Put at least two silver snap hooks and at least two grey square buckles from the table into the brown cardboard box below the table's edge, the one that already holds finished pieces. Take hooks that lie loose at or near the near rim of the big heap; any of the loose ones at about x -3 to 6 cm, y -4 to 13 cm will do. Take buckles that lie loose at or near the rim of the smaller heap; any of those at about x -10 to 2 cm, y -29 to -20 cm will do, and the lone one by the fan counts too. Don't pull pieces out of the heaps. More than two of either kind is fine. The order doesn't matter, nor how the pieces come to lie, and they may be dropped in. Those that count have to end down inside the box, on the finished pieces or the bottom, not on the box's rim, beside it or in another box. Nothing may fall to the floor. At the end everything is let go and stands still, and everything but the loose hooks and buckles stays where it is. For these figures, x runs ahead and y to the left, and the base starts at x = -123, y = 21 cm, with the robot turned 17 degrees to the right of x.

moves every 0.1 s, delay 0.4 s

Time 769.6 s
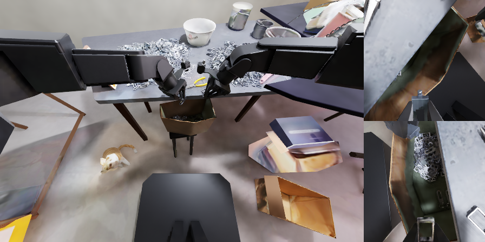C560 R524594330453588497511510599013e609524296 L502596328546589500567466434012e411527303

R505494498 L502487503501500497500
R504493499 L500487507502499498500
R504493499 L499487508503498498500
R504493499 L499487508502499498500
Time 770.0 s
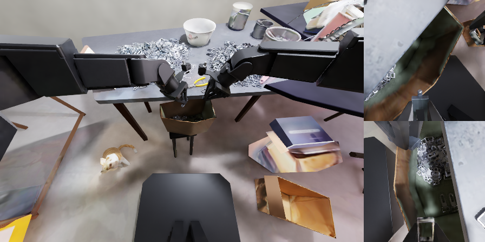C560 R524595329450587497512510599013e610525295 L504597326548588500567463435012e411529302

R504493499 L499487507
R503495500 L497490507
R501496500 L497493506
R500497500 L499494504
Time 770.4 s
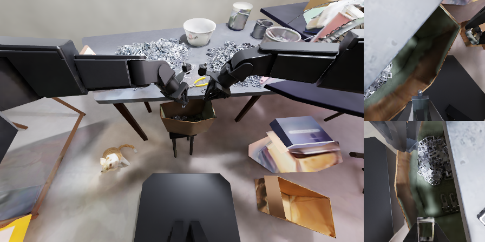C560 R524594328450587497512510599013e610525295 L505596326549587501566463435012e411529302

R501497500 L500495503
R501498501 L500496503
L500497502
L499498501
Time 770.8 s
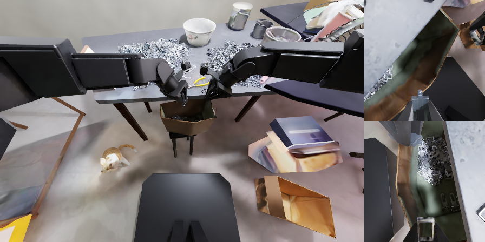C560 R525594328450586497512510599013e611525294 L504595327550587501567462436012e410529302

L500498501
hold
hold
hold
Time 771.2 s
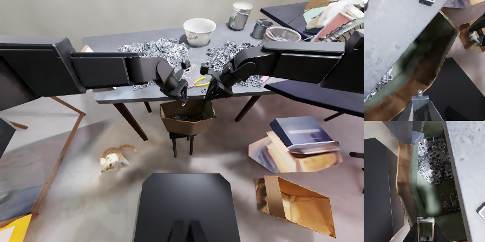C560 R525594328450586497512510599013e611525294 L504595328550587502567463435012e410528302

hold
R500498500500500500522 L500498500500500500514
R500497500500500500522 L500497500500500500514
R507494501502495497515 L490492500502507503510
R514491501503491494500 L480488500504514506500
R516491511505491493500 L474490512507515508500
R515494515504491493500 L475497516505514509500
R511499520503492492500 L476502521504513509500
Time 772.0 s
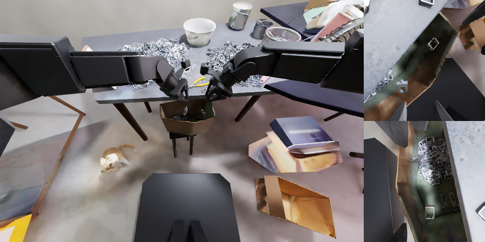C560 R525592327451587495506509599034e611523294 L503592326549587498561464430024e409525301

R505499524504491491500 L477502523505514509500
R498498524504490492500 L478501524505514509500
R498498525504490492500 L480501524505514509500
R502499525504491492500 L482501524505514509500e510497506
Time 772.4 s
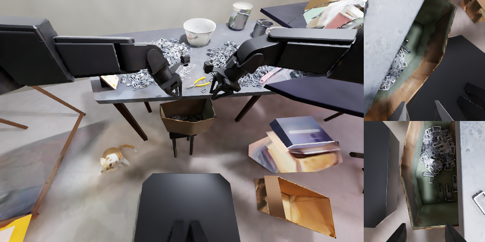C560 R532590331460591493492504600034e609519296 L494589330539592494544475414024e408519301

R501498526504491492500 L486500522505515509500e513498507
R501498525504491493500 L489500521505515507500
R500497525504491493500 L487500521505515508500
R499496524504491493500 L485498523505515508500
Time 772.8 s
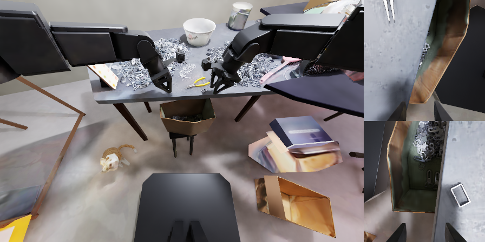C560 R533589338471595492476500597034e601517301 L483589338526596493526486404024e410516302

R498494526505491493500 L485499522505516509500
R495492526504491494500 L485500522505515509500
R495492525504491494500 L486499521504515508500
R495493525504491495500 L485498522504515509500
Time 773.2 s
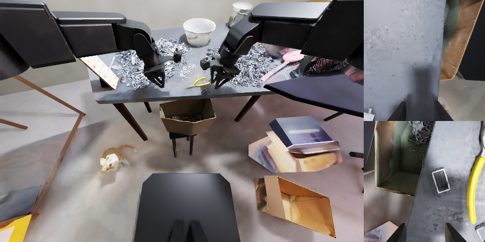C560 R536590346483598493461500592034e593515305 L476587345515599494503494400024e414514304

R494495522503491496500 L486499522505515509500
R490500511501496499500e482499506 L496499514503508505500
R488501506500497500500e482493505 L505507506
R502499510502493493500 L507515501
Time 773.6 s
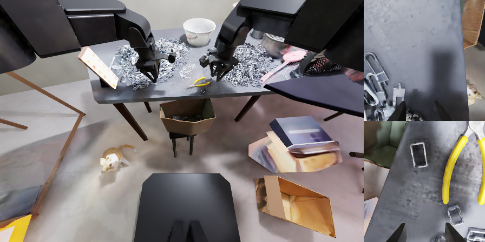C560 R538587355494600498448498585034e586516308 L469587352504600497482498402024e417512306

R493494510501493497500 L507518500
R487494507501494498500 L508520496
R492499504502496497500e483480503 L508517496
R495505501e488484502 L507512498
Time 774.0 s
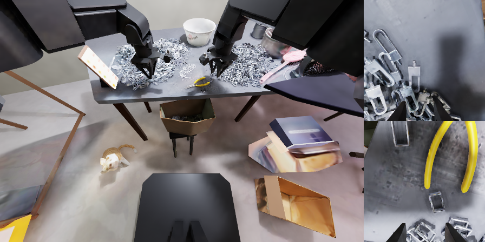C560 R539588360497600499442500581034e580515310 L466587356500600502475502403024e420513307

R503507500501499496500 L507511498
R499507501 L507512498
R496508499e489492502 L507513497
R497509499e487490502 L507513497
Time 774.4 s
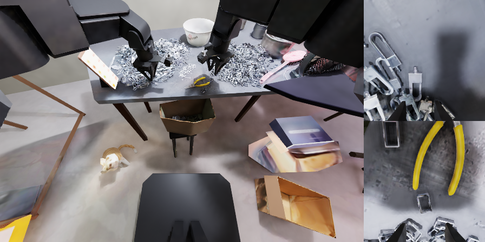C560 R537588361498600500439499579034e576512311 L466591356500600501475501403024e420515307

R502503500500499496500 L507510497
R496497502 L507509497
R494497501 L508508497
R494498501 L508508497
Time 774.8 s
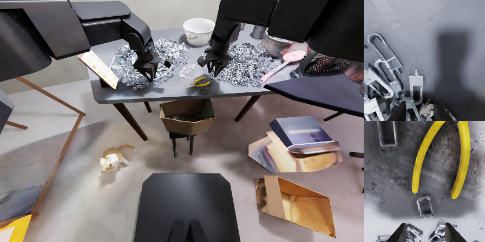C560 R537592361498600499440499580034e575511311 L466592356500600501475501403024e420515307

R494498501 L508507497
R496498501 L508508497
L505506498
R501499501 L501503499
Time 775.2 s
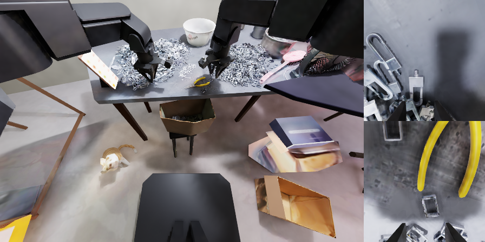C560 R537591361499600500439499580034e574510311 L466593356500600501476501403024e421516307

L500500501
hold
hold
hold
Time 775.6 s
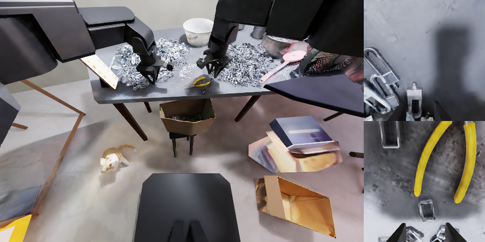C560 R536591361499600500438500579034e572509311 L468595355500600500474500403024e422517308

hold
hold
hold
R500506501 L501501500
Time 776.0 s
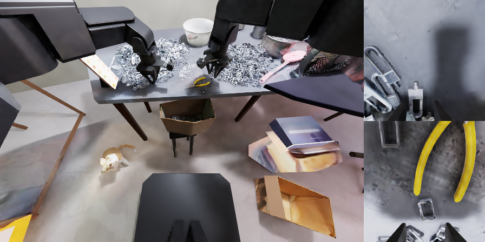C560 R536591361499600500439499579034e572509311 L468595355499600500474500403024e422517308

R501511501 L501502501
R502513500 L501503501
R501514498e491500502 L501502501
R501513498e490498502 L501501501
R503509498 L501503501
R501503502 L500506500
R502505501 L500508499
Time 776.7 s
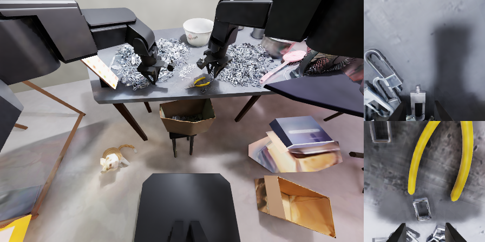C560 R536596362498600500439499579034e571510312 L468596356499600500475500403024e423518308

R502507500 L500507499
R501506499e494498501 L501502500
R500505497e494498501
R501503497
